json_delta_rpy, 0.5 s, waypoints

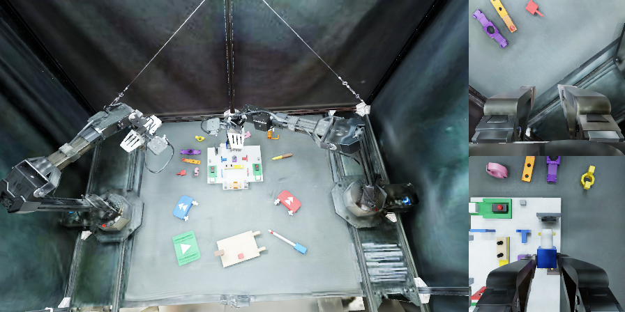R 248 18 78, -1 31 -95, 100 0 -1, 24. L 208 312 172, 0 0 -100, -74 67 0, 25. Camera -269 8 1036, 44 -1 -90, -5 -100 -2

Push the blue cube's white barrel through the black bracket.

{"right": {"position": {"x": 1.6, "y": 8.6, "z": -0.4}, "rotation": {"roll": 1.2, "pitch": -0.6, "yaw": -0.1}, "grip": 0.00}, "left": {"position": {"x": -0.1, "y": 0.0, "z": 0.0}, "rotation": {"roll": 0.0, "pitch": 0.0, "yaw": -0.1}}}
